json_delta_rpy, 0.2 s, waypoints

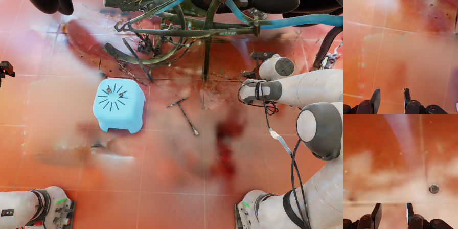R 639 -491 80, 42 -3 -91, -5 -100 1, 38. L 489 578 333, 21 3 -98, 14 -99 0, 36. Camera 85 -87 1034, 33 1 -94, 2 -100 -1

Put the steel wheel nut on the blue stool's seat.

{"right": {"position": {"x": 10.9, "y": -48.0, "z": -7.1}, "rotation": {"roll": 0.4, "pitch": -0.1, "yaw": -3.1}, "grip": 0.44}}
